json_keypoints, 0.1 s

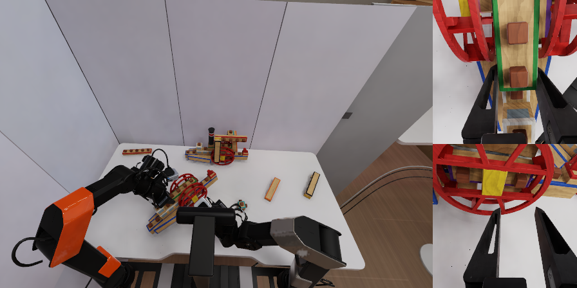R 227 16 136, 79 44 -43, 60 -70 38, 32. L 236 151 133, 16 -44 -88, -78 -61 16, 32. Camera -100 -13 808, 70 -1 -72, 3 -100 4
{"right": {"points": [132.2, -36.7, 187.8, 211.2, 34.1, 126.0, 242.2, -2.2, 145.5]}, "left": {"points": [216.6, 204.4, 239.2, 216.0, 135.5, 137.6, 256.3, 166.9, 129.3]}}

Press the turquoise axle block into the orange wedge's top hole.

{"right": {"points": [131.9, -70.3, 201.2, 210.9, -5.6, 133.3, 240.8, -42.1, 152.2]}, "left": {"points": [243.9, 195.5, 245.0, 252.7, 137.0, 140.1, 269.7, 147.8, 137.5]}}
